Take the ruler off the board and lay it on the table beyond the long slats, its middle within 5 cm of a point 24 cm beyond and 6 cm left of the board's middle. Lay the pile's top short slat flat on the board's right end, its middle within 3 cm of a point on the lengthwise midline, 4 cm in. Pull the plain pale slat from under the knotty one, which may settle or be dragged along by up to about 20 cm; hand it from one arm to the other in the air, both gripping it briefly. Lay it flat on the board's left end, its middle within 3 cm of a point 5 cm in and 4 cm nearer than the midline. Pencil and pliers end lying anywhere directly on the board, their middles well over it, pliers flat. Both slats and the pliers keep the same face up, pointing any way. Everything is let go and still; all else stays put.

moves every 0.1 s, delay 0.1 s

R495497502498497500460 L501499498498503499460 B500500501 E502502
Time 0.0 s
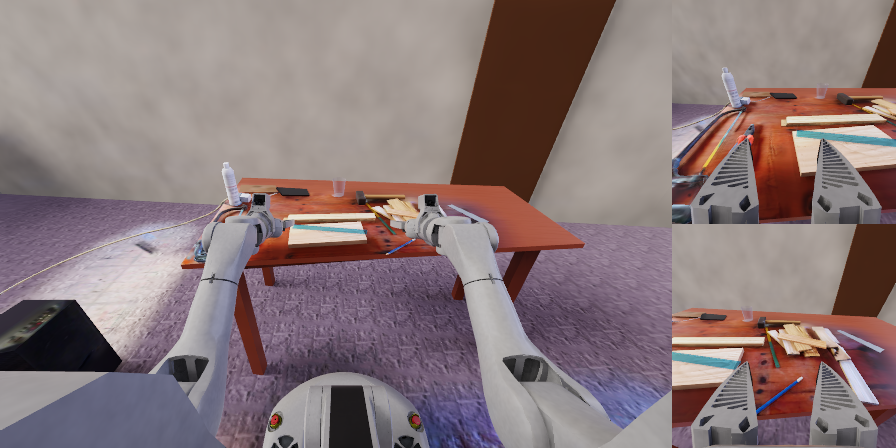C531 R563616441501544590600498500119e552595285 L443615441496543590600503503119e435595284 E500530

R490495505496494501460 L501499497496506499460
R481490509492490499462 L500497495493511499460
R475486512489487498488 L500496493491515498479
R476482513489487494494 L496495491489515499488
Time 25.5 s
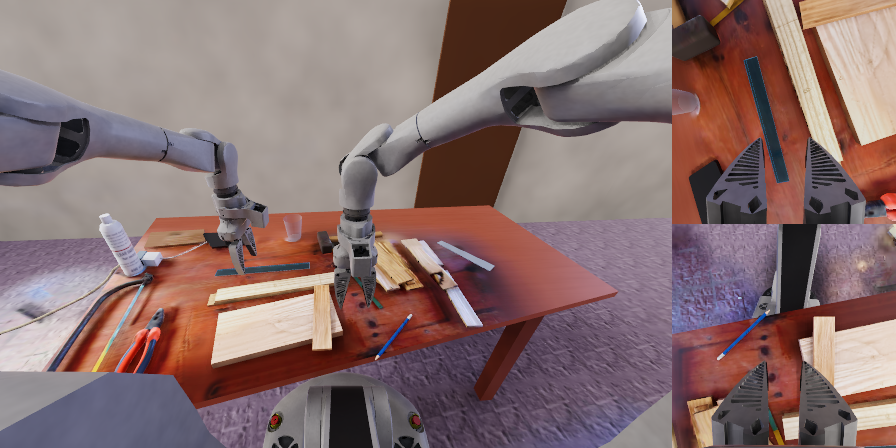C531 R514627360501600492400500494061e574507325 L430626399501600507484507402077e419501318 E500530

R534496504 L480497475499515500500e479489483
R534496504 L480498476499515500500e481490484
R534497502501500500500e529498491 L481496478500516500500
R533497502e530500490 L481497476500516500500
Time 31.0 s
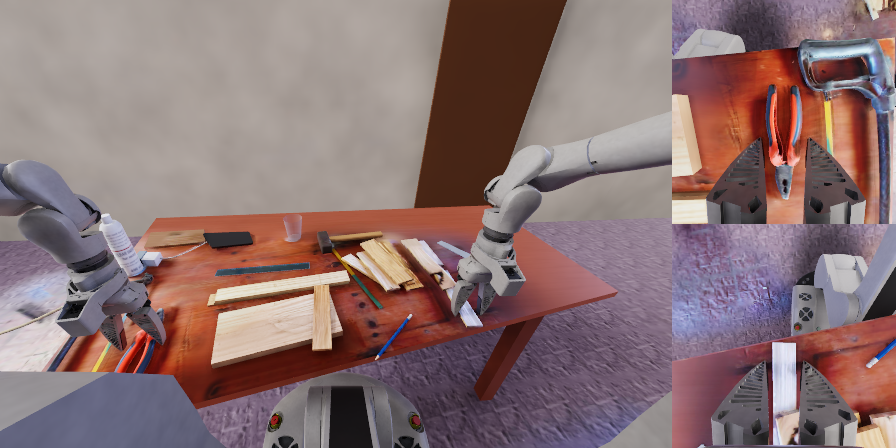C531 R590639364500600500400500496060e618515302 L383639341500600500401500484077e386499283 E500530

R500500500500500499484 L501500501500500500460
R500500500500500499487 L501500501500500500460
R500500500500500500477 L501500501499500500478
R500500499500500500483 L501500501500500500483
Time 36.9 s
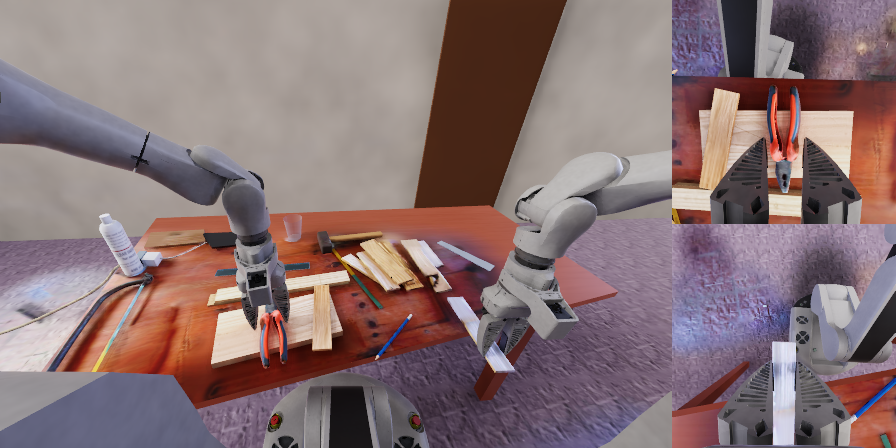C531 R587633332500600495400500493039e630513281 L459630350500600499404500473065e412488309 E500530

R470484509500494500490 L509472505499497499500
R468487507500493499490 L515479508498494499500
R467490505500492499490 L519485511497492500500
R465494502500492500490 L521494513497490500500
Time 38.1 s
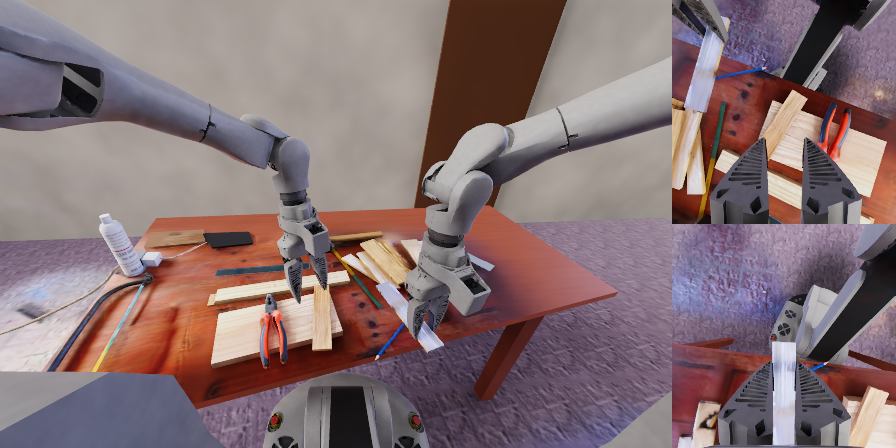C531 R548624338501600499408501462039e611503307 L485619362510599488420501440065e430488318 E500530

R462502496500491501490 L509502505498495500500
R462502496500491501490 L503501502e511497502
R462501496499491501490 Le510494500
R462501496499491501490 L501498502
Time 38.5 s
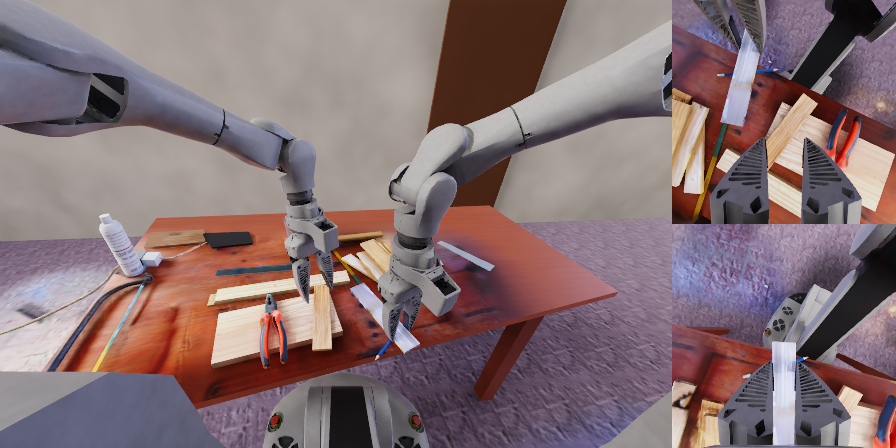C531 R534624338501600500413501451039e601503314 L489620363511598486424499435065e434490320 E500530

R466502495499491501490 L502498501
R476502494499493500490
R481501494499495500490
R481500495499495501490e488507506
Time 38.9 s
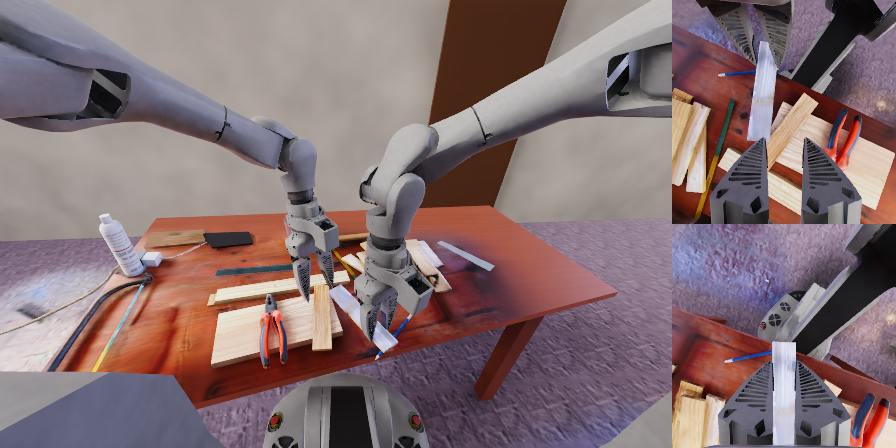C531 R523625338501600501418501442039e591504319 L489620363511598486424500435065e435489320 E500530

R483501495499495501490e489508505 Le506495499
R487502495499496500490 Le507494499
R489501497500497500490 L501498502
R492500498
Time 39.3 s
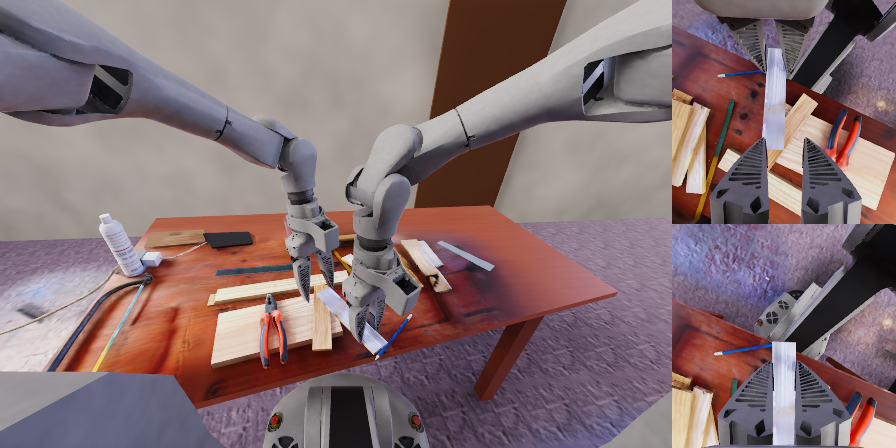C531 R517625337500600500421500438039e587505321 L489620363511598486424500435065e437488319 E500530

R493500498500498500490
R492500498
R491500497499497500490
R491500497
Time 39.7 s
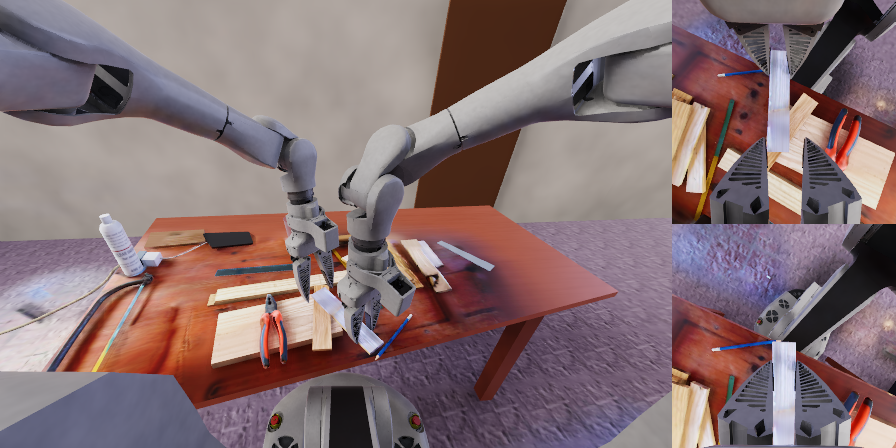C531 R515625337501600501423501437039e585505322 L489620363511598486424500435065e437487319 E500530

R493500497 Le506495499
R495500496 Le505495499
R496500495 L501498501
R496500495
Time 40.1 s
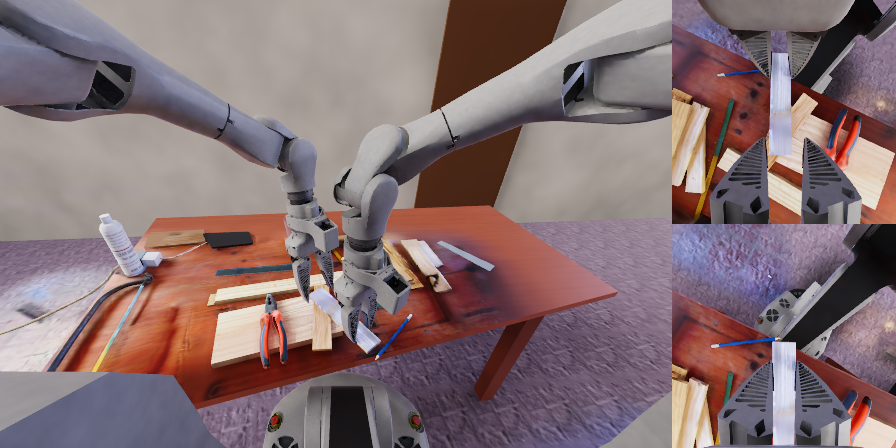C531 R513625338501600501423502436039e583505322 L489620363511598486424500435065e438487319 E500530

R496500496 L498501499
R497500496
R498500497
R498500497
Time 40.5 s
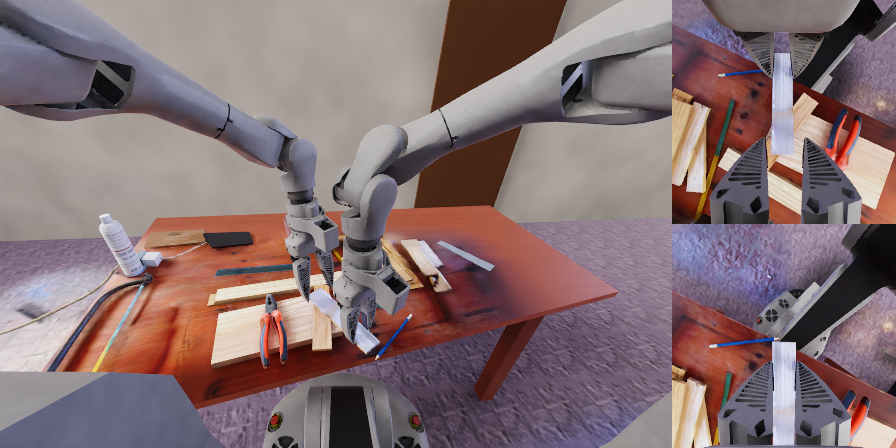C531 R513625337501600501424501435039e583506323 L489620363511598487424500435065e438487319 E500530

R499500498
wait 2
L502505499
L503508498
L501507498
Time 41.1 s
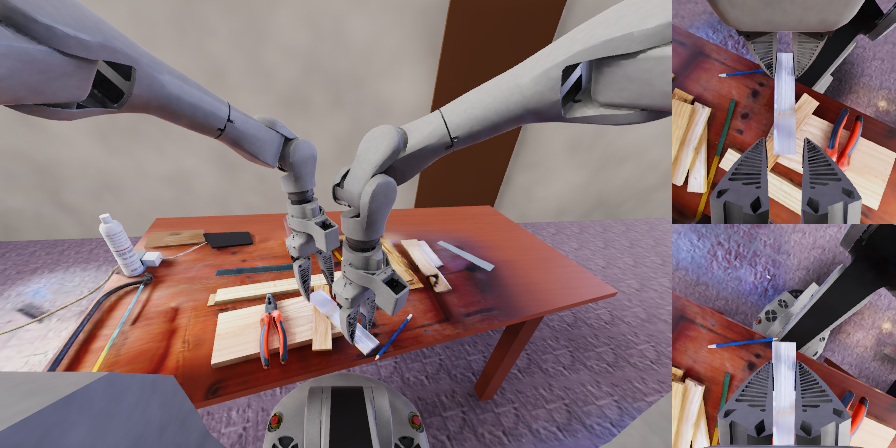C531 R513625337501600500424501435039e583506323 L490620363512598487424500435065e439487319 E500530

L500507499
L500508500
L499509500
L498508501
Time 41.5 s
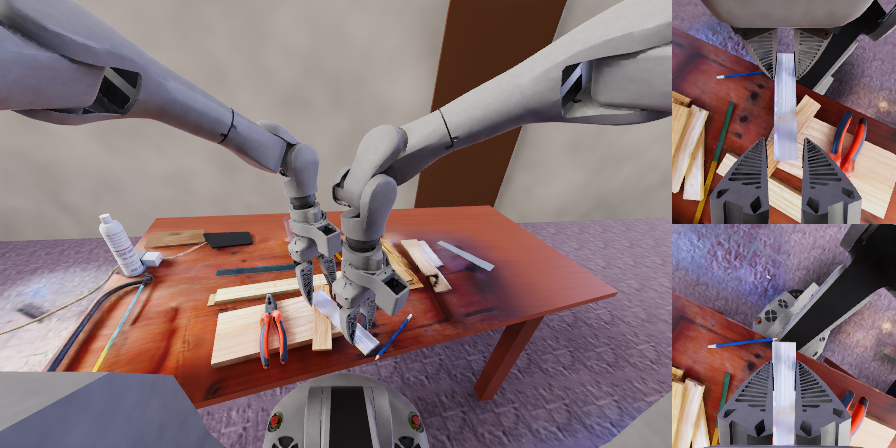C531 R513625337501600500424501435039e583506323 L491623362512598486424500436065e439488320 E500530

L497507502
L497506502
L497505502
L497504503
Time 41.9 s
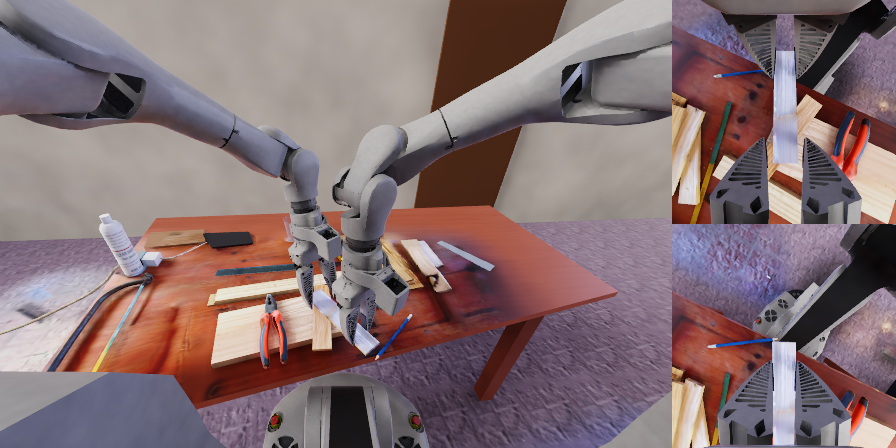C531 R513625337501600500424501435039e583506323 L491625362512598486424500436065e440489321 E500530

L497503503
L497502502501500501460
L497501502501500501460
L498501502501500501479
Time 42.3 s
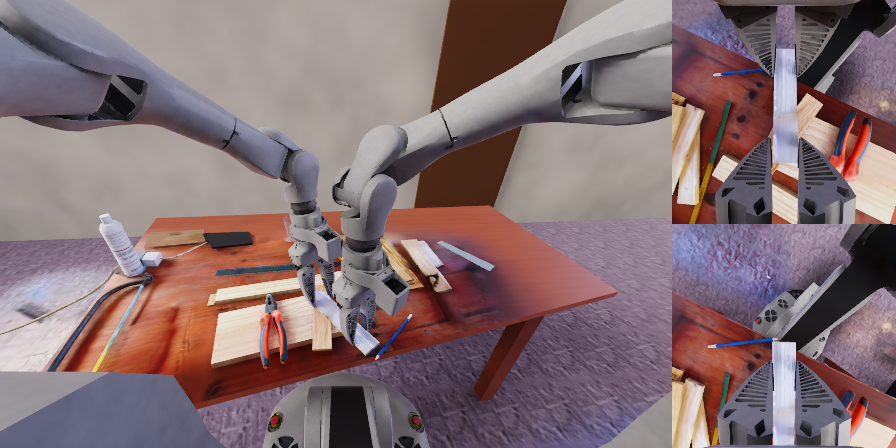C531 R513625337501600500424501435039e583506323 L491625362512598486424500435045e440489321 E500530

L498500502501500500485
L498500502501500500485
L499500501500500500485
hold
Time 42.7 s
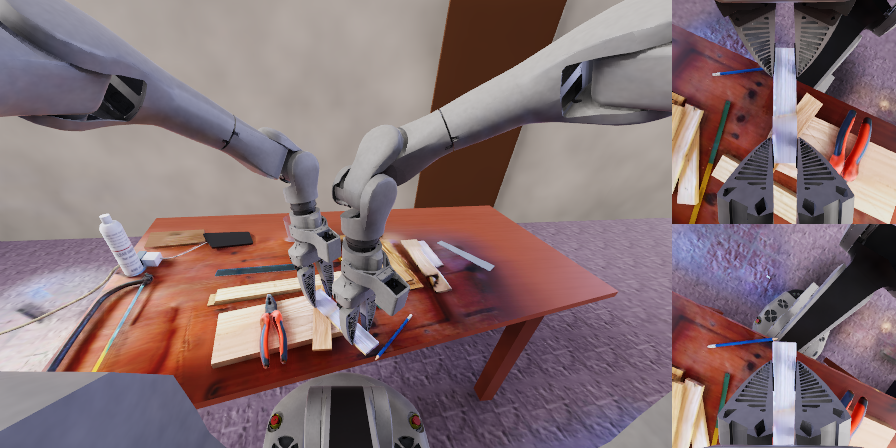C531 R512625337500600500424501435039e583506323 L490626362512598486424500436042e440489321 E500530

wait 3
R500500500500500500519
R500499500500500500519
R501494500500500500515
R501488500
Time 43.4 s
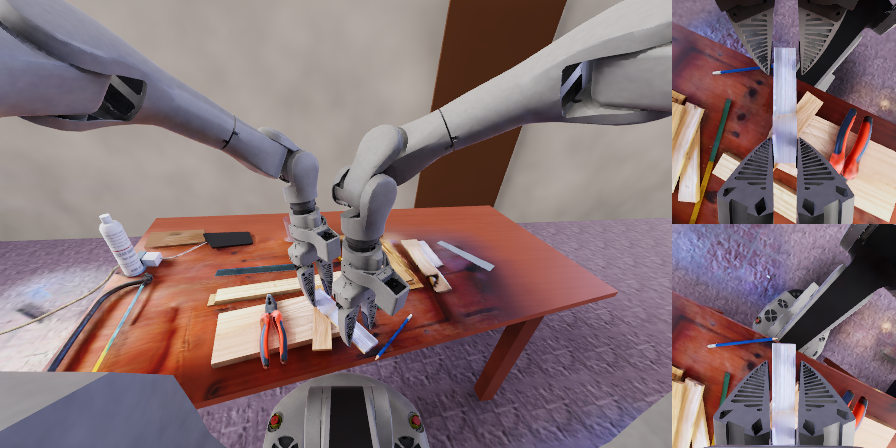C531 R512624336500600500424500435056e583505322 L490626363512598487424501435042e440489321 E500530

R505482503501507500500
R509479506501514500500
R513486511502519500470 L494499498500501500490
R514494512502520500470 L488499498500503500490
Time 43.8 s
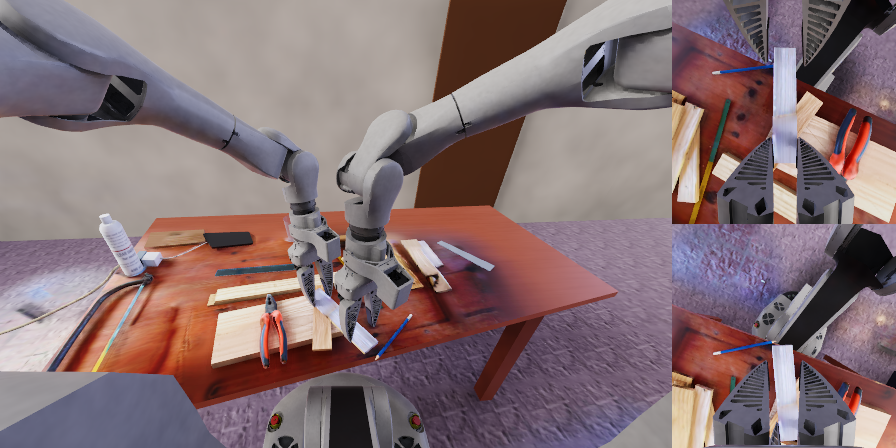C531 R514619336500600499417499445049e586501321 L490626363512598487424500436042e439489321 E500530

R515498510502520499485 L477499497500506500490
R514499510501520499500 L469498496500507500490
R514500510501521500500 L466498495500508499490
R515500510501521500500 L466497495500508499490
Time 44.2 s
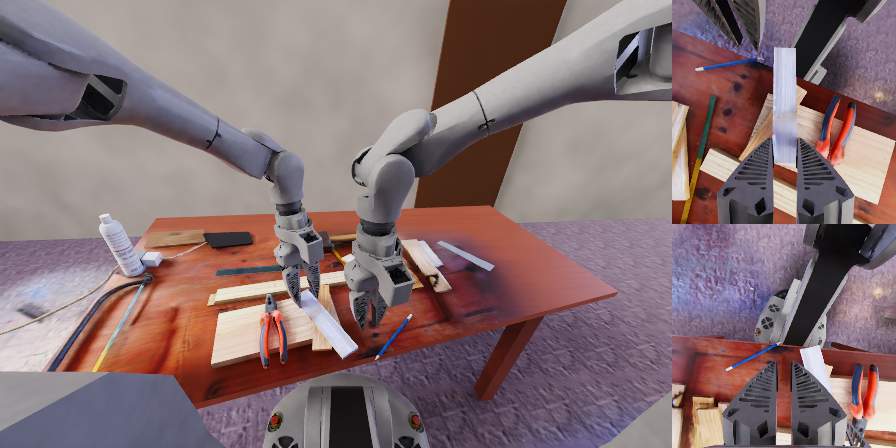C531 R519618338500600499405499470024e592499318 L479626362510599486419500442042e434489320 E500530

R515500509501520499500 L467497495500508499490
R515500509501520499500 L467497496500508499490
R516500509501520499500 L466497497500508499490
R516500509501521499500 L466497497500508499490
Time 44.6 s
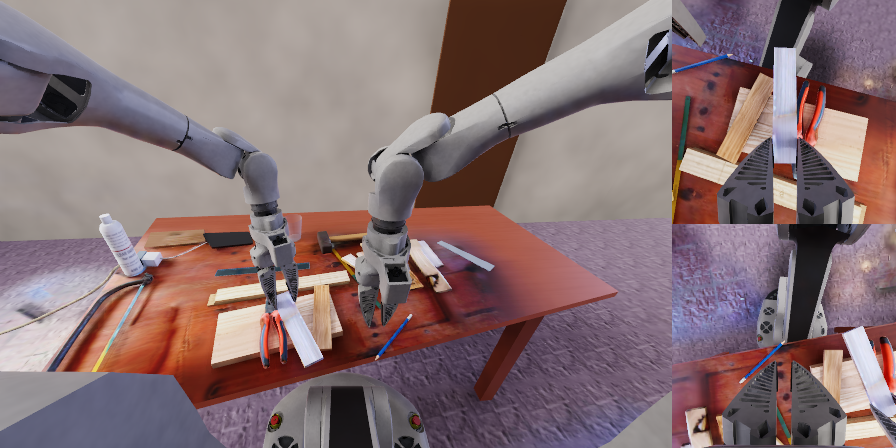C531 R524619340500600499400499497024e597499315 L465626360508598485412500452042e427489317 E500530

R516500508501521499500 L466497497500508499490
R516500508501520499500 L466497497500508499490
R516500508501520499500 L467497497500508499490
R516500508501521499500 L467498496500508499490
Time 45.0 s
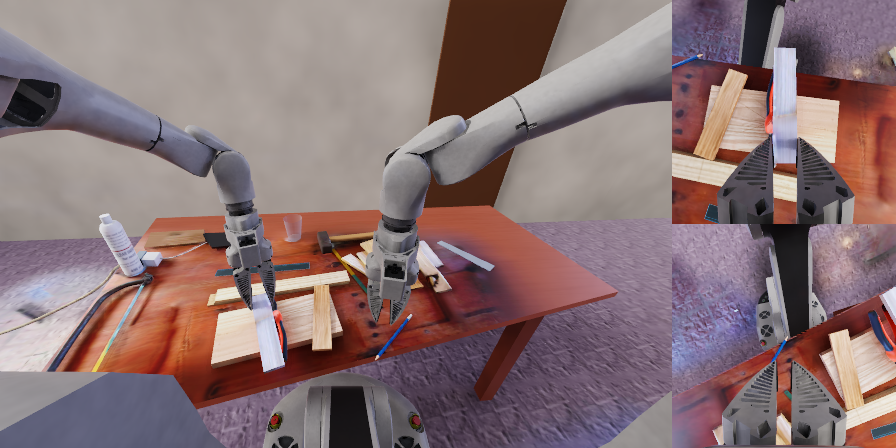C531 R528619342500600500403500525024e601499313 L450625359506598484407500463042e420491315 E500530

R517501507501521499500 L467503496500507499490e482510494
R517501507501520499500 L468507496500507499490e483513495
R516502507500520499500 L479518495499504499490
R515504508500521500500 L492525496
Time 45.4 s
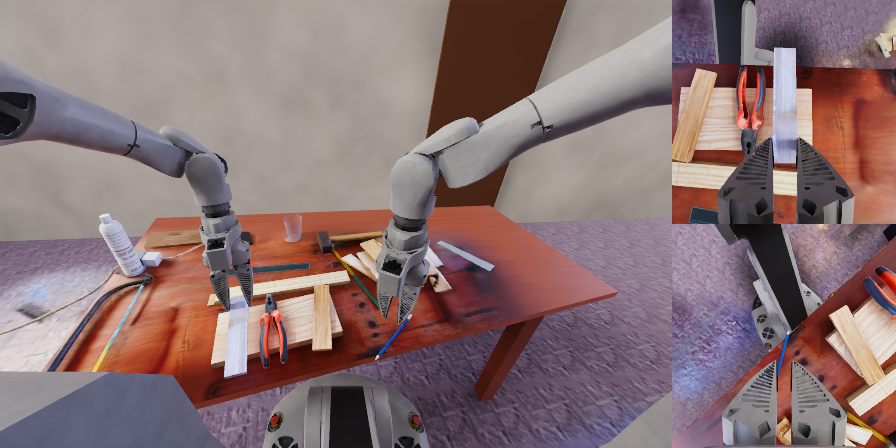C531 R534619344500600500415500553024e604500311 L436628358504599483404500473042e415495314 E500530

R513516507501518500500 L499521497
R511525504501513499500 L501513498
R508521500500508499500 L502507500
R505518499499504499500 L501503500500501500517
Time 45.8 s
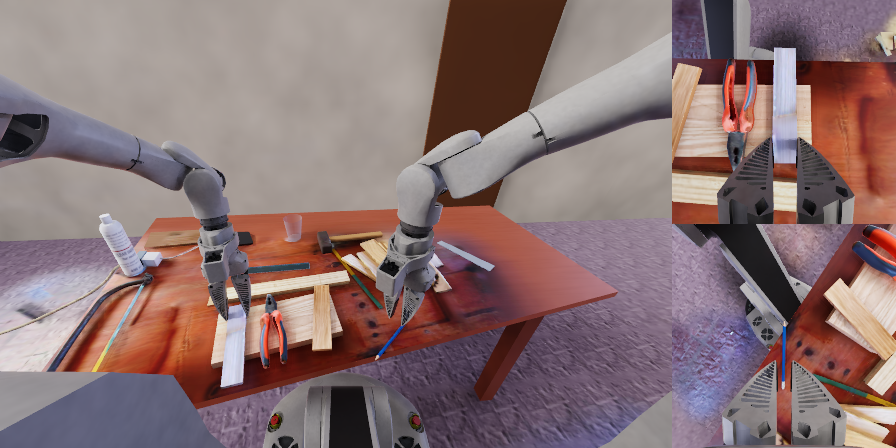C531 R538626347500600501427500568024e605503311 L435634357505598482404500473042e415498315 E500530

R503517500 L501501501501501500517
R504516500 L502500501501500500514
R504513500 L503499501
R504511502 L502499501
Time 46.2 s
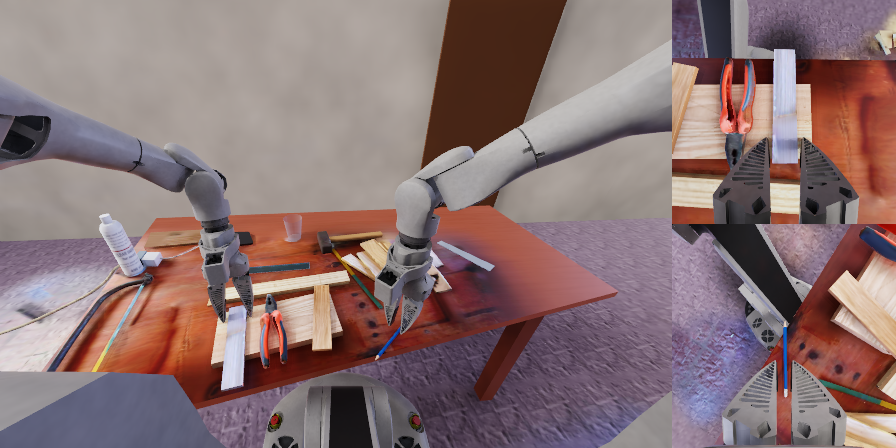C531 R538631346500600499428500569024e605505312 L435635357504598483404500474056e415499315 E500530

R503507502
R503506502
R504507502
R504508502
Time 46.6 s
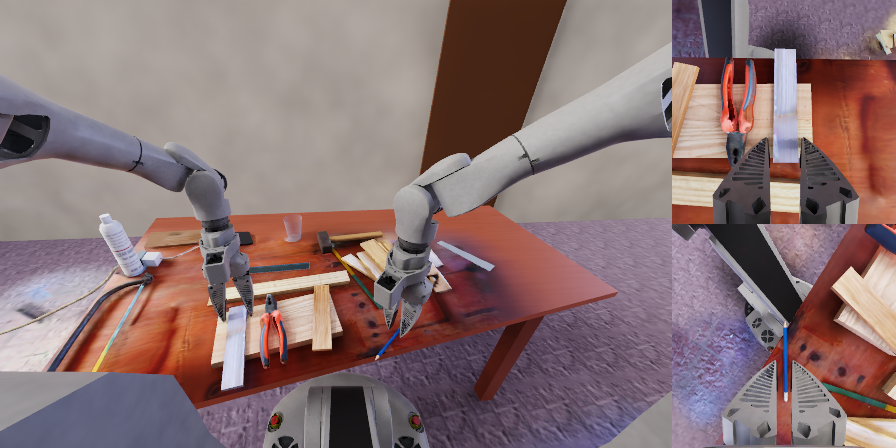C531 R538633346500600499428500569024e604507313 L436635358504598483404500474057e415498315 E500530

R504508502
R504507502
R504504502
R503502502
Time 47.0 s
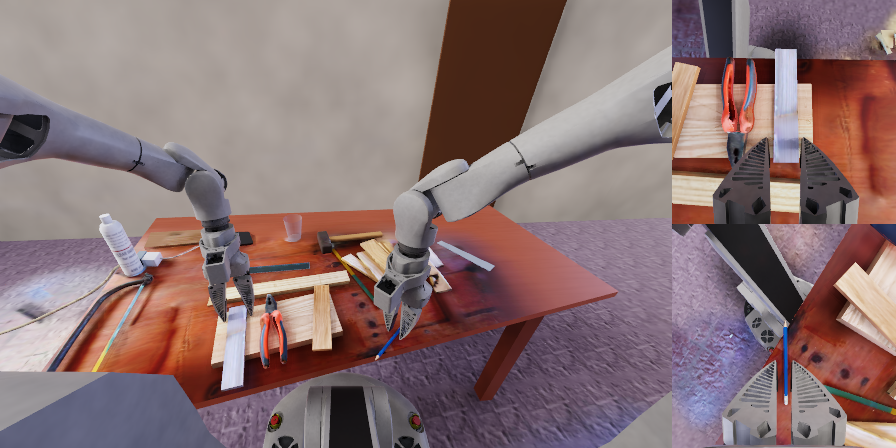C531 R538636346500600499428500569024e604508313 L436634358505598483404500473057e415498315 E500530

R503501503
R503501503
R503501502
R502501500
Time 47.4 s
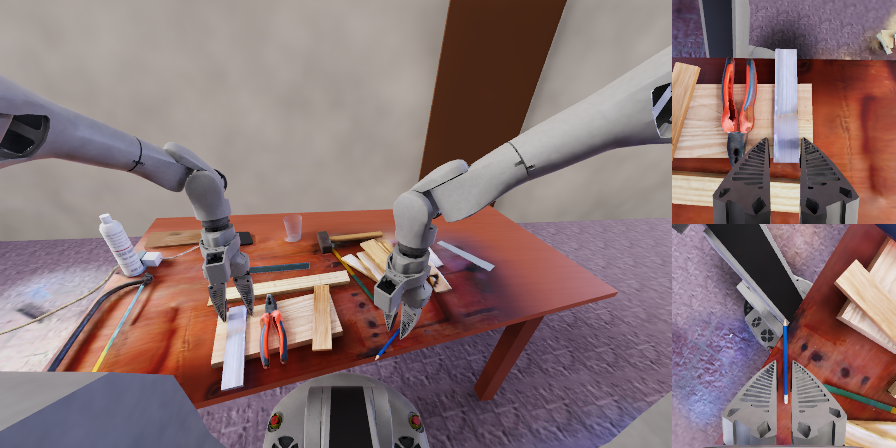C531 R538636346500600500428501569024e604508313 L436634358505598483404500473057e415498315 E500530

hold
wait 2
R498502499 L500493500
R496504499500498500500 L500487500
R496505499 L497476500
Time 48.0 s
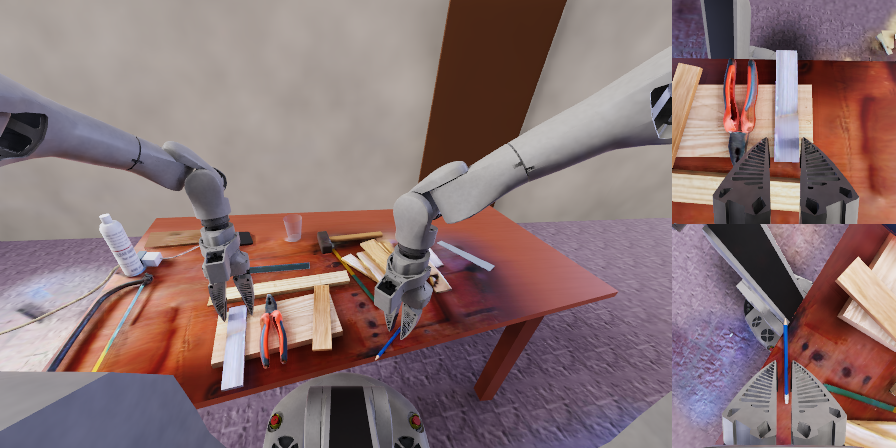C531 R538637346501600500428501569024e604508314 L436633358505598483404500473057e414497314 E500530

R496505499 L495468498
R497505499 L485470496
R498504499 L477477494
R498502499 L482487495
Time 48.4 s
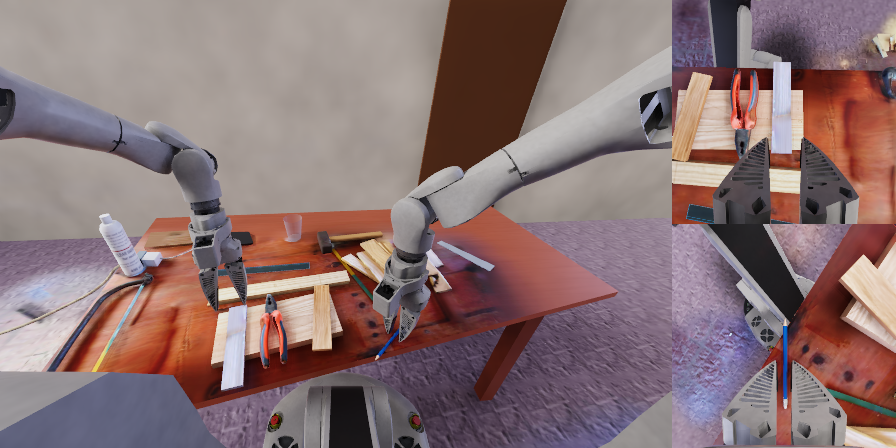C531 R538639346501600500427501569024e603510314 L431622356505598483404500473057e411492311 E500530

L484493496
R499501500 L482497495
L481497495
L485497496
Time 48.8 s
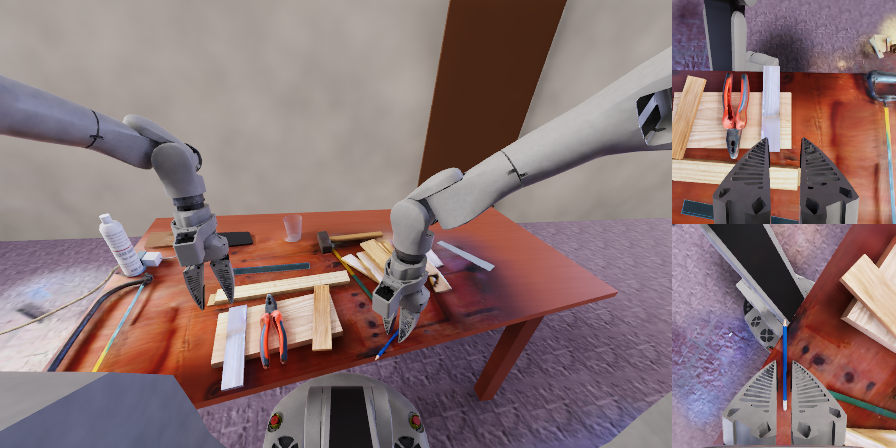C531 R538639346501600500427501569024e602510315 L425620355505598483404500473057e408491308 E500530

R499501499 L488498497
L492499498
L493499498
L492498498
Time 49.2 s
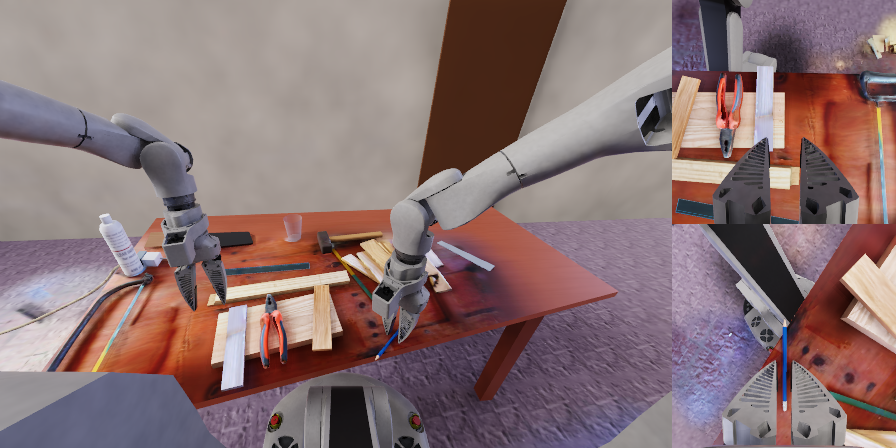C531 R537639346501600500427501568024e602510315 L422620354505598483404500473057e407491306 E500530

L491498497
L492499497
L493499498
R500500500500500500492 L495499499
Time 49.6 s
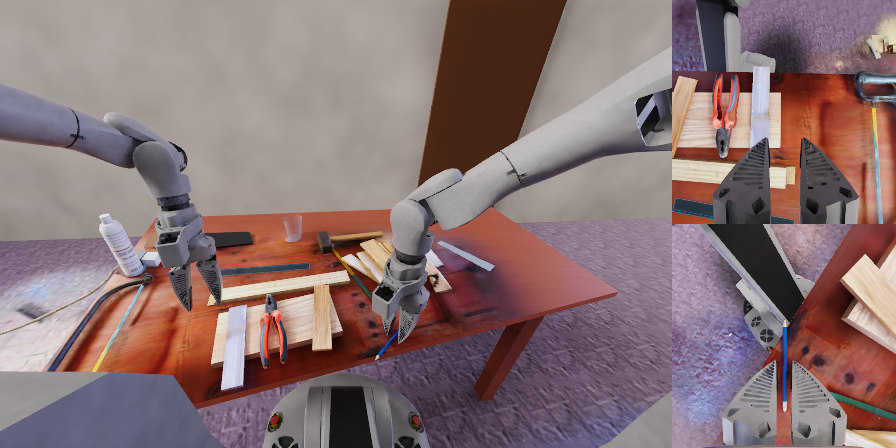C531 R537640346501600500427501568024e602510315 L420619353505598483404500473057e405491305 E500530

R500500500500500500492 L497499499
R500500500500500500488 L498500499
R500501500500500500493 L498500499
R500501500500500500487 L498500499
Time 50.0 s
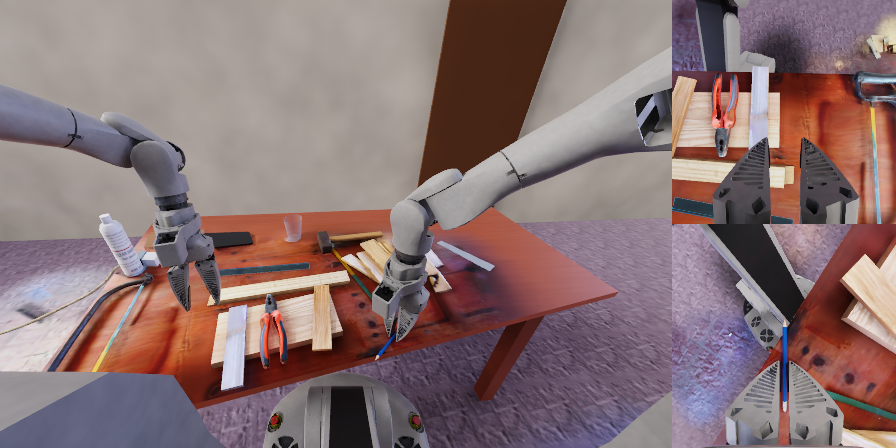C531 R537640346501600500427501568008e602510315 L419619353505598483404500473057e405491305 E500530

R500500500500500500492
R500500500500500500495
R500500500500500500495
R500500500500500500495
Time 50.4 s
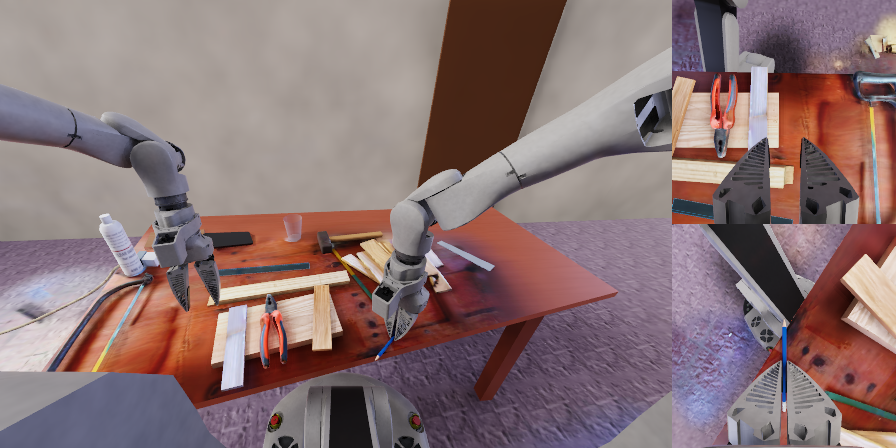C531 R537640346501600500427501568006e602510315 L419619353505598483404500473057e405491305 E500530

hold
R500494500
R500488500
R499476500
R498467500
R489466503501496501495
R481469504501492501495
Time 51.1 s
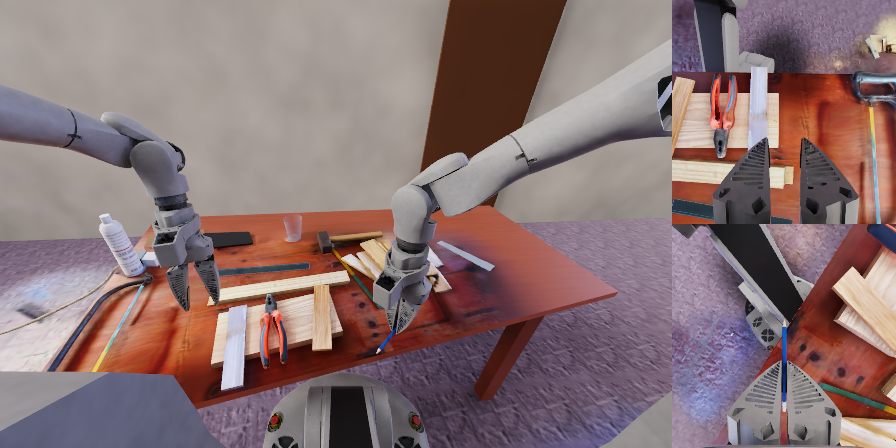C531 R537631346501600500426501567006e603506314 L419619353505598483404500473057e405491305 E500530

R473479505500488500495
R468489506500486500495
R466496505500485500495
R466500503500484499495
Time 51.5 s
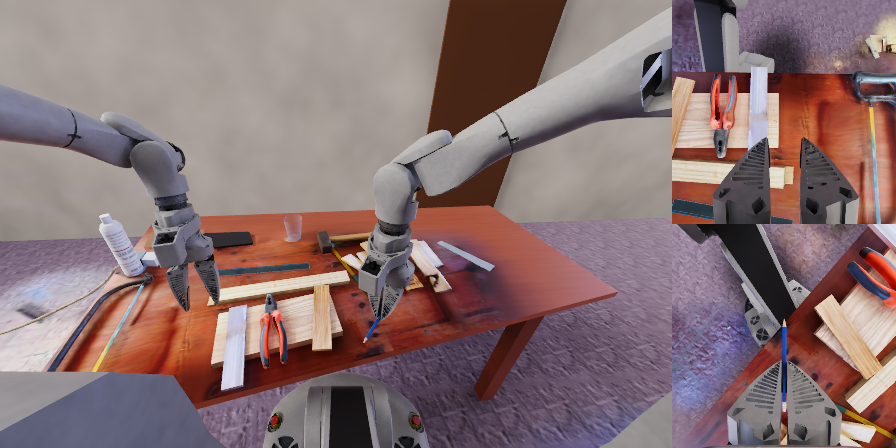C531 R526624349500600501416499554006e597503317 L419619353505598483404500473057e405491305 E500530

R465501504500484499495
R465501503499484500495
R465501503499485500495
R466501503500485499495
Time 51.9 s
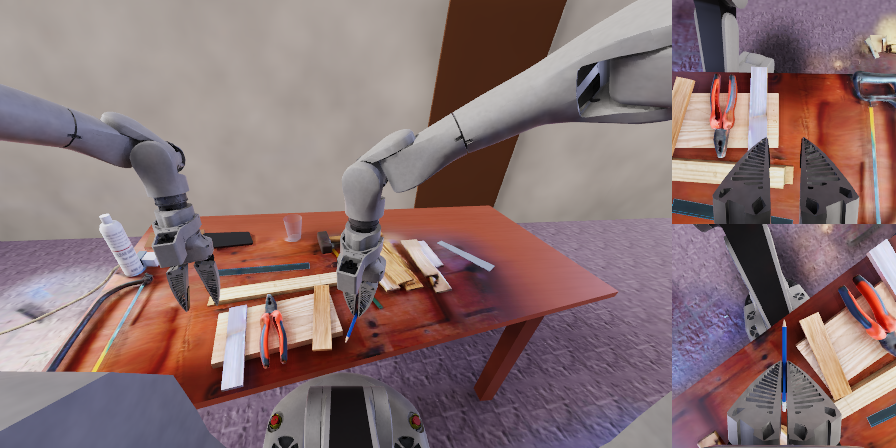C531 R512624352500600501406500535006e585505322 L419619353505598483404500473057e405491305 E500530

R465501503500484499495
R465501503499484500495
R465501503499485500495
R465501503500485500495
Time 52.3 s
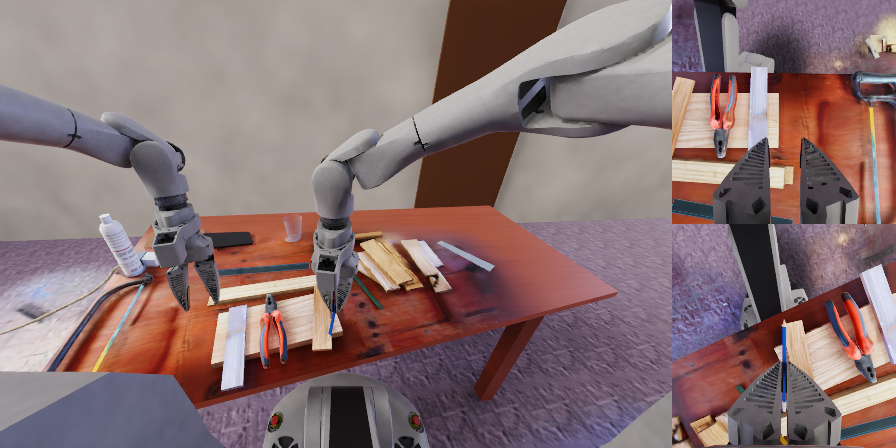C531 R496624355500600501401500512006e571510325 L419619353505598483404500473057e405491305 E500530

R464501503500484500495e461509502
R465501503499484499495e459510499
R468505503500486499495
R474509500500489500495
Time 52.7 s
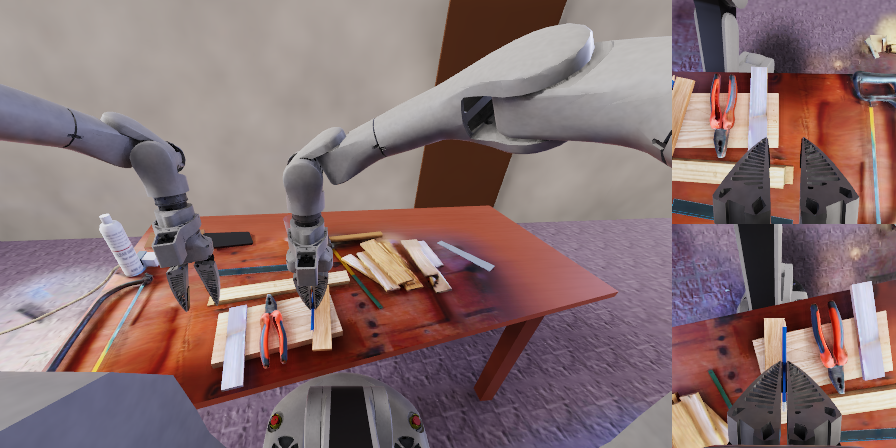C531 R485625357500600501400500493006e559514326 L419619353505598483404500473057e405491305 E500530

R479509499499491500495
R487510499499495500495
R494512498
R497511498
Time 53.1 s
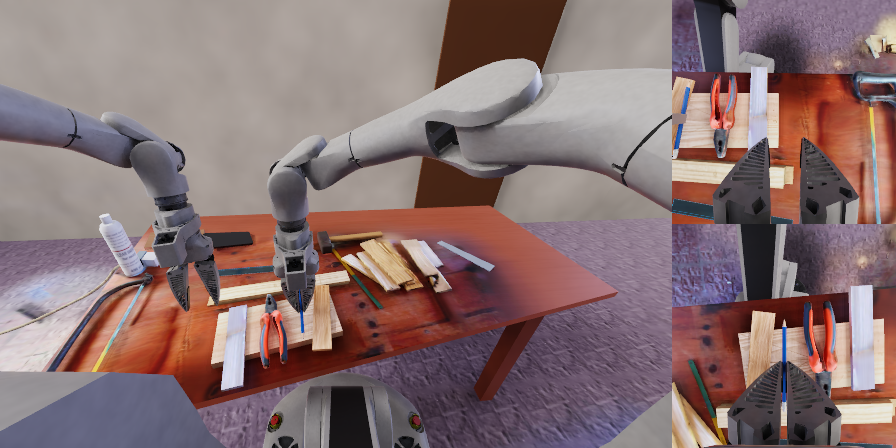C531 R478628358500600500401500483006e550521325 L419619353505598483404500473057e405491305 E500530

R498510499500499500495
R499509499e496501499
R499506499e497499499
R498503499
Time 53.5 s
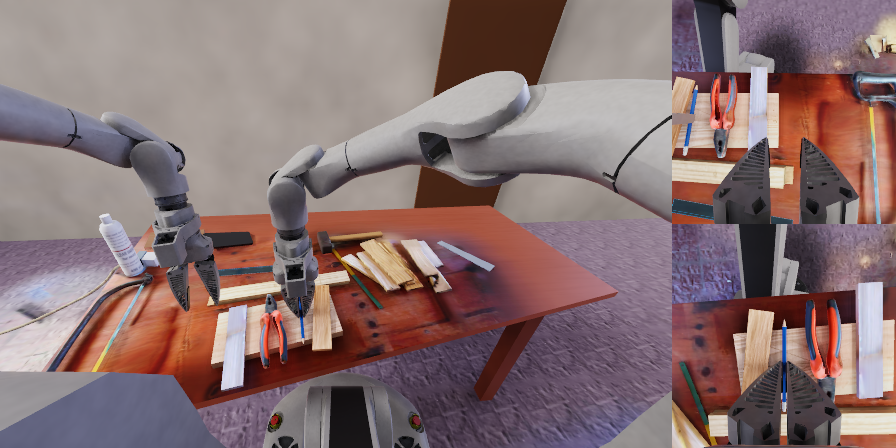C531 R478633357501600500402501482006e549523325 L419619353505598483404500473057e405491305 E500530

R498504500
R499506500
R500504499500500500514
R500501499500500500514
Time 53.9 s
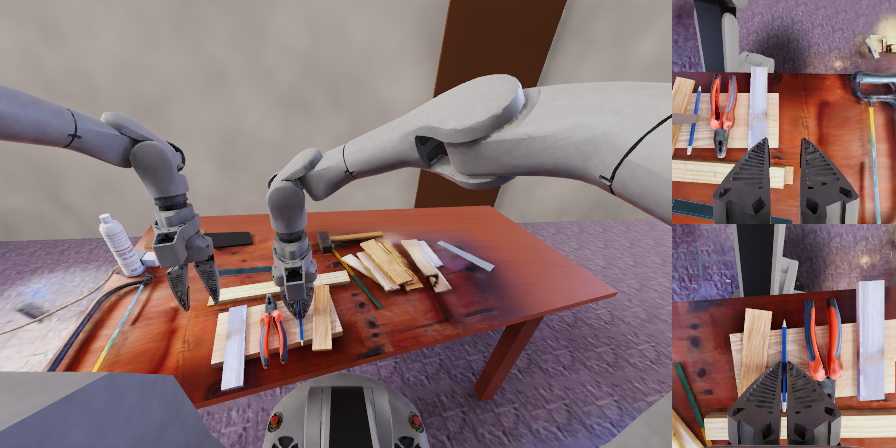C531 R477634357500600500402500482006e548524324 L419619353505598483404500473057e405491305 E500530

R500500500500500500512
hold
hold
hold
